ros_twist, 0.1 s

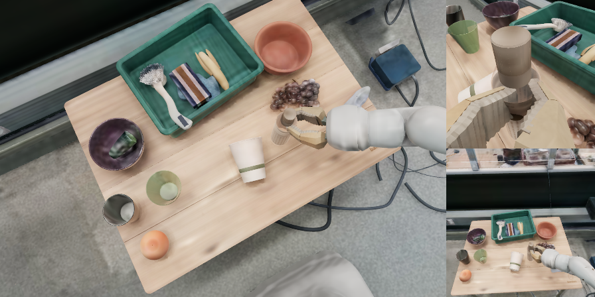R 505 -102 155, 49 75 -44, 83 -56 -4, 40. Camera 361 149 860, 22 -12 -97, -46 -89 0

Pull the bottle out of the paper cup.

twist: {linear: {x: 0.002, y: 0.008, z: -0.063}, angular: {x: 0.03, y: 0.00, z: 0.01}}
gripper: {position: 0.000}
